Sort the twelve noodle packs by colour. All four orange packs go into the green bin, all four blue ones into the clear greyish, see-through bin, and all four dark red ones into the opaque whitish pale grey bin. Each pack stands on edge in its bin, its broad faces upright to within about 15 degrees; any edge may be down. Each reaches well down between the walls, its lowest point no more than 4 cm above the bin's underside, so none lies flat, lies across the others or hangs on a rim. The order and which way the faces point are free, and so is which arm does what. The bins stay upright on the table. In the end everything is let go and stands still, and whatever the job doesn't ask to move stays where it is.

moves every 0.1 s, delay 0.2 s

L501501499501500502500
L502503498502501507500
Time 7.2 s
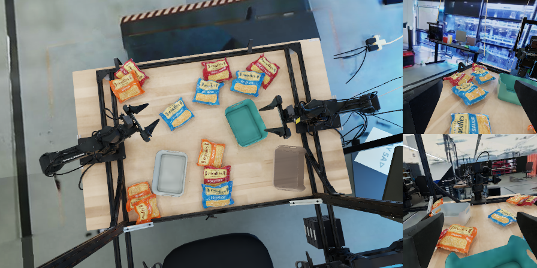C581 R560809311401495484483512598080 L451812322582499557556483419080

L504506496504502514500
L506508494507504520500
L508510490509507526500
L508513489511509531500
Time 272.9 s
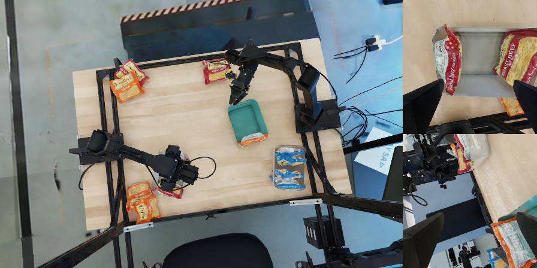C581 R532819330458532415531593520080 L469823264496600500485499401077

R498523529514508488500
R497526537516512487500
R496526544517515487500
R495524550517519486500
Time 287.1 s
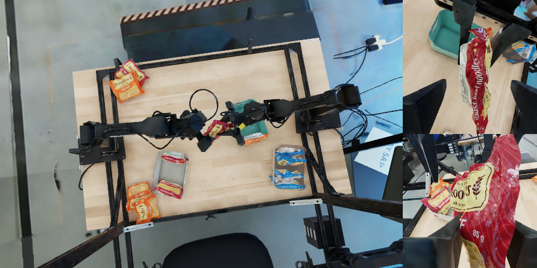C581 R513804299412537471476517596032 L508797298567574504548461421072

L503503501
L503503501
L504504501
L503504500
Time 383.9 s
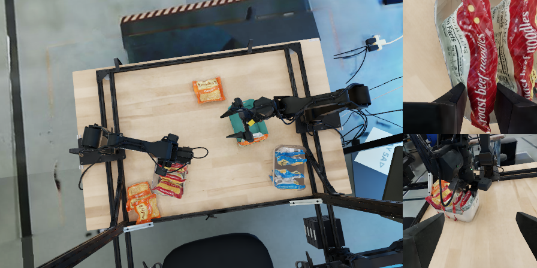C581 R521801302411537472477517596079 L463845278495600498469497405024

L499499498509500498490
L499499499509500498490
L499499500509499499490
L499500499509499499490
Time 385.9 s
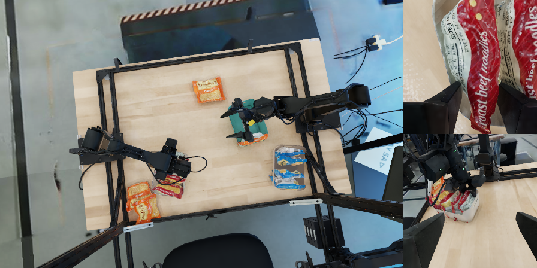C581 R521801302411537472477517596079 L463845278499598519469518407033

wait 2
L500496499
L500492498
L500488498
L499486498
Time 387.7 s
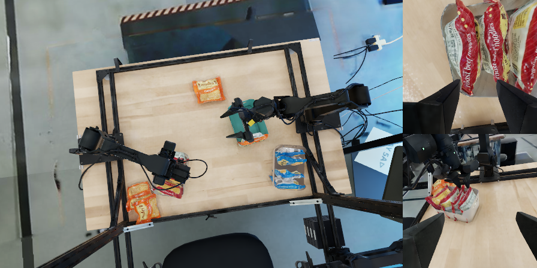C581 R521801302411537472477517596079 L463832272499599516471515405040

L498496486497498501500
L498497486497498501500
L499497485497498500500
L499497485497498500500
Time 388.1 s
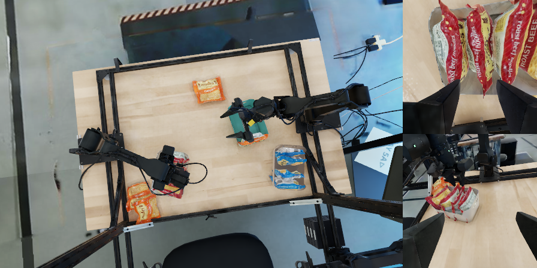C581 R521801302411537472477517596079 L462830267498599512474511404040

L498498486497498501500
L498498486497498501500
L498498488
L500499493
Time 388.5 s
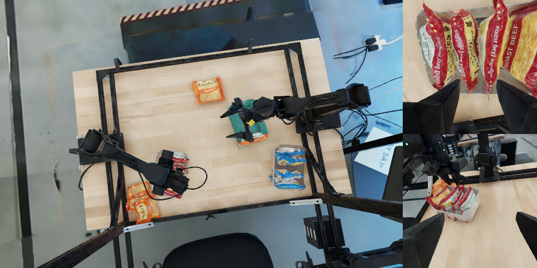C581 R521801302411537472477517596079 L462829261497600508477508403040

L500499494499499500500
L499498493498498500500
L499498491
L499499492498499501500
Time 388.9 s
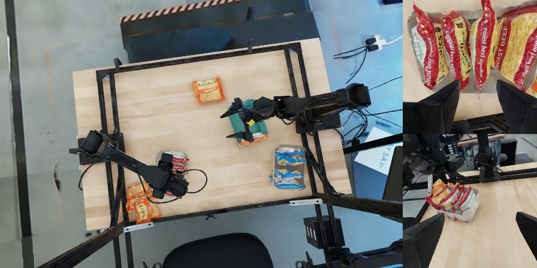C581 R521801302411537472477517596079 L461828258497600507478506403040

L499499493
L499500494
L500499494499499500500
L499500494
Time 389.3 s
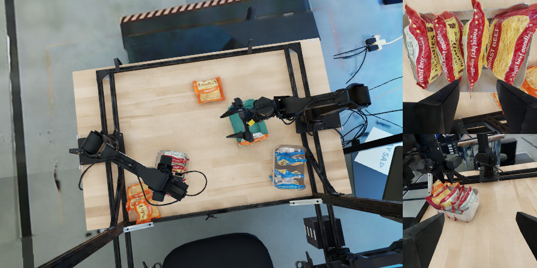C581 R521801302411537472477517596079 L461828255497600505480504402040

L500500495
L499499495499499500500
L499499495
L499499495499499501500
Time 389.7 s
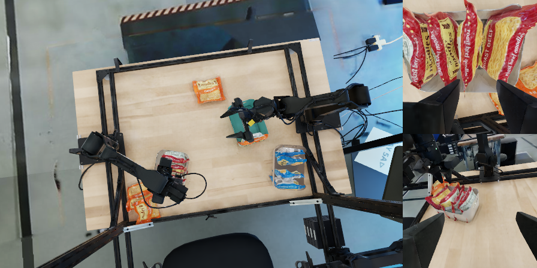C581 R521801302411537472477517596079 L461827253497600504481503402040

L500499494
L500499495499499500500
L499500494
L500499495499499500500
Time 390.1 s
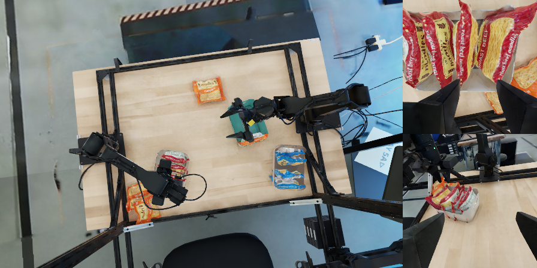C581 R521801302411537472477517596079 L461827251496600502482502402040

L500499497
hold
hold
hold
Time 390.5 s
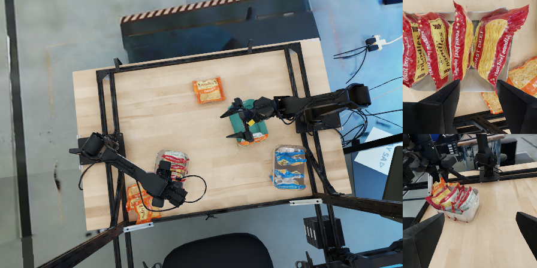C581 R521801302411537472477517596079 L461827249497600501483501401040

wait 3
L498505496499503500496
L496509493500506500500
L495511491500508500500
L496509492500507500500
L497510493500507500500
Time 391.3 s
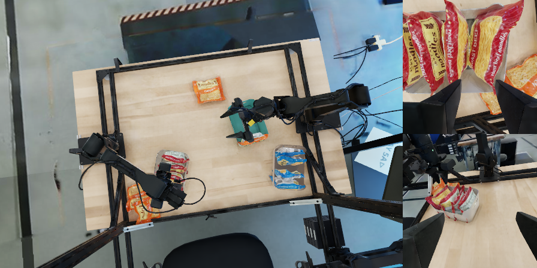C581 R521801302411537472477517596079 L459829247496600501478500402037

L497512493500507500500
L496513492500508500500
L496509495500506500500
L499509498
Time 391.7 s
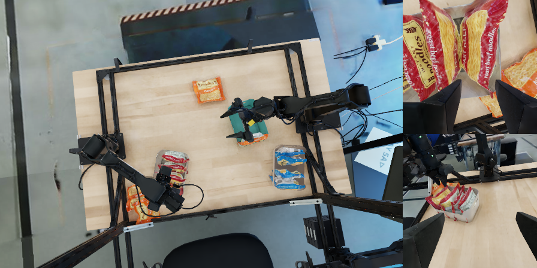C581 R521801302411537472477517596079 L458833245496600501469500405037

L500511499
L500508499
L499507500
L499509501
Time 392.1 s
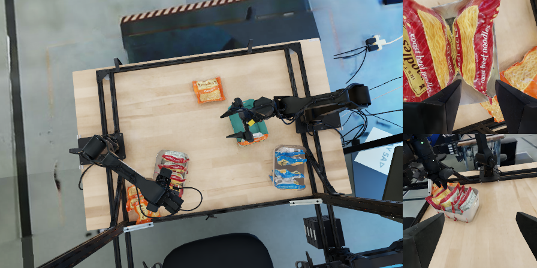C581 R521801302411537472477517596079 L457837243496600501465500406037

L500509500
L500508500
L500508500
L499509501
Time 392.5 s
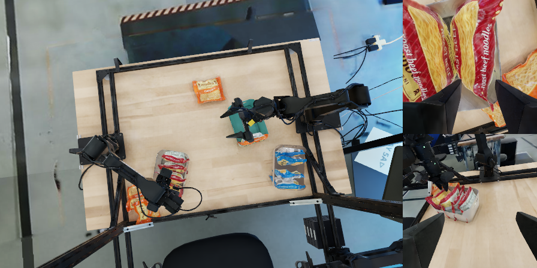C581 R521801302411537472477517596079 L457840243497600501465500406037

L500507500
L499508501
L499508501
L500505501
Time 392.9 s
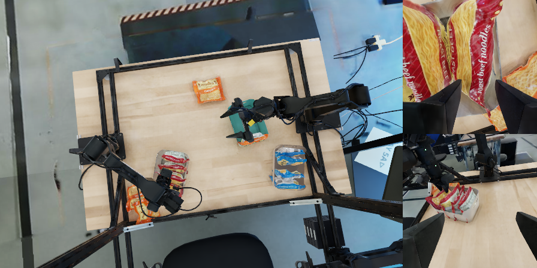C581 R521801302411537472477517596079 L457842243497600501465499406037

L500505500
L500505500
L499505500
L500503499500499500476
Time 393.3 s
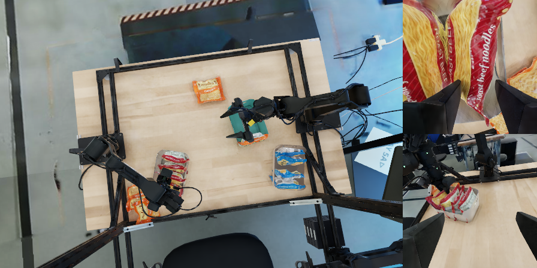C581 R521801302411537472477517596079 L457845243496600501465500406037

L499501498500500500476
L499500499498500501481
L500500500496500501483
L500500501494500501483
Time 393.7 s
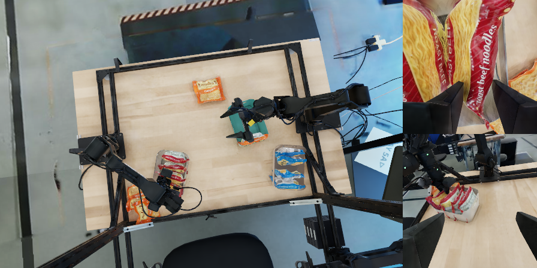C581 R521801302411537472477517596079 L457845243497600501466500406030

L500500501494500501483
L499500501494501502490
L499500501494501502490
L500501501494500501490
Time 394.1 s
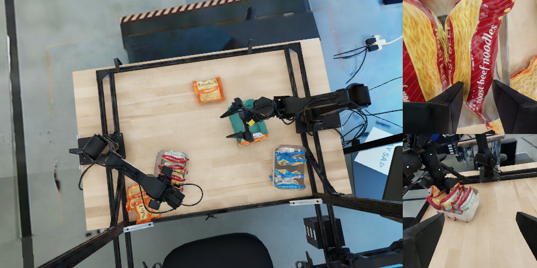C581 R521801302411537472477517596079 L458845244496600494466493406030

L499500501494500501490
L499502500496500501490
L499503499
L499503499
